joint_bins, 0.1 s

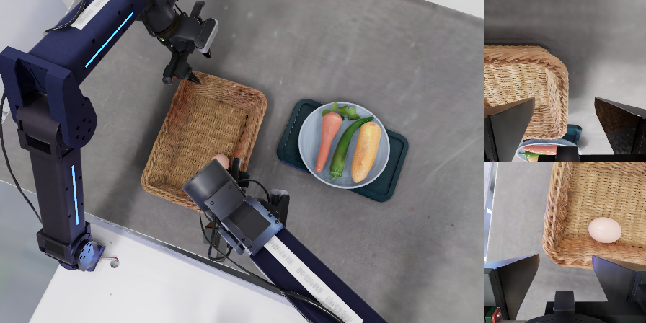R joints 64 105 83 -49 3 140, 189 72 114, 14 26 -95, 96 20 20, 58. L joints -1 127 113 -72 24 85, 444 224 93, 2 -41 -91, 100 6 -1, 60. Camera 127 0 776, 22 10 -97, 37 -93 -1

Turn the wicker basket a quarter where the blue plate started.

131 132 131 127 129 136 180 128 128 128 128 128 128 177
